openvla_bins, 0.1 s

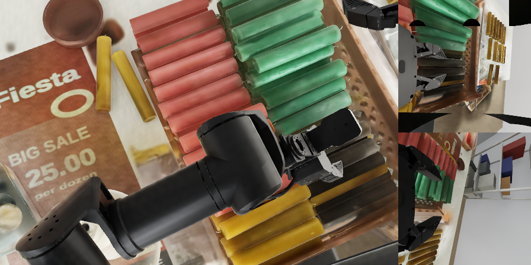R 273 -255 716, -46 -50 74, 82 -56 14, 108. L 255 39 849, 52 -3 86, 42 88 -22, 52. Camera 943, 0 -24 -97

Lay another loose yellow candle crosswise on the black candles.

128 128 128 128 128 128 255 127 125 114 131 133 127 124
